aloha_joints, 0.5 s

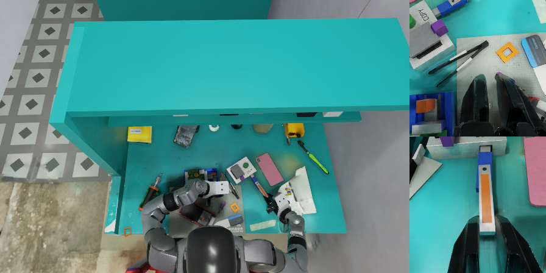R joints 6 -44 7 30 32 -14 42, 220 -262 21, 70 46 -55, 52 -85 -5, 13. L joints -51 26 -50 -18 -14 62 -45, 222 -62 108, -1 -63 -78, -100 6 -3, 10. Camera 9 27 1188, 39 -2 -92, -3 -100 1
[-0.890, 0.453, -0.878, -0.310, -0.243, 1.081, -0.792, 0.12, 0.113, -0.768, 0.119, 0.516, 0.564, -0.242, 0.741, 0.16]

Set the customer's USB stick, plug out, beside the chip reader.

[-0.890, 0.453, -0.878, -0.310, -0.243, 1.081, -0.792, 0.12, 0.073, -0.770, 0.119, 0.567, 0.559, -0.250, 0.782, 0.00]
